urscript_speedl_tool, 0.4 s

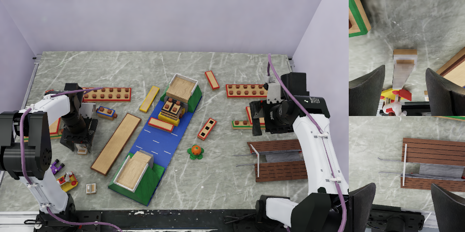R 312 788 439, -6 91 42, 99 1 14, 78. L -303 946 444, 2 100 1, 100 -2 -8, 57. Camera 974, 3 85 52, 100 -3 0

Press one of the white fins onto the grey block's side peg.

speedl(in_tool([0.000, 0.000, 0.000, 0.00, 0.00, 0.00]), a=5) # right
rq_move(24) # right
speedl(in_tool([0.000, 0.000, 0.002, 0.00, 0.00, 0.00]), a=5) # left
rq_move(85) # left
